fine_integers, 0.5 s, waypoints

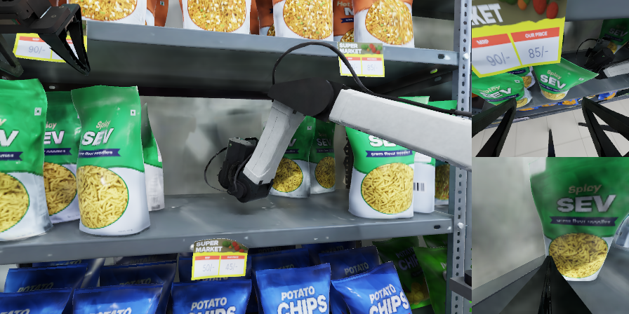R 545 -126 99, 75 -66 8, -66 -75 4, 0. L 199 277 277, 83 -15 -54, -18 -98 0, 97. Camera -150 64 156, 99 -16 -3, -16 -99 0
54548,-12630,9939,17201,-6057,18369,0,19858,27725,27662,26748,-2389,14584,9733

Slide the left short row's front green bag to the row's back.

43842,-2379,11512,20722,-1470,21685,0,19857,27722,27663,26735,-2397,14591,9820
